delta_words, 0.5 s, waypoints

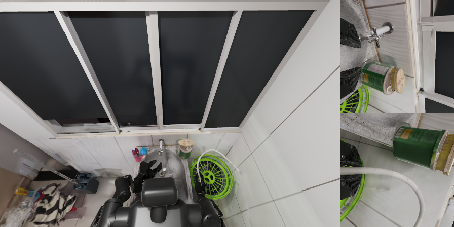R 258 1263 391, 8 38 92, 95 -31 5, 13. L -85 1074 424, 45 46 77, 89 -15 -43, 37. Camera 1318, 1 76 65, 100 -1 0

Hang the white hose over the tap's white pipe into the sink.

R left 99 up 81 near 24 tipaway 11 ccw 8 tipright 8 close 13 L right 96 up 17 near 15 tipaway 1 cw 13 tipright 11 close 1
